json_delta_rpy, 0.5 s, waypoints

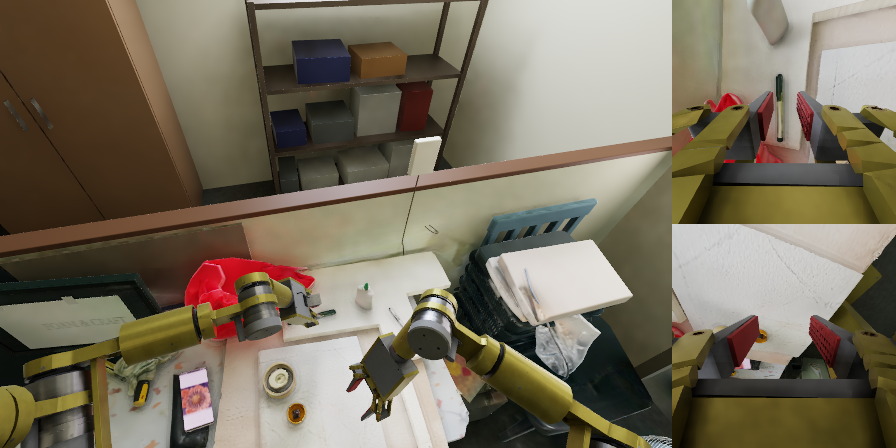R 289 -59 170, -18 33 -93, -88 -48 0, 57. L 515 57 169, 35 -28 -89, -92 -27 -28, 27. Base. Camera 67 4 979, 70 0 -72, 2 -100 2

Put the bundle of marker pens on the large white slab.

{"done": true}
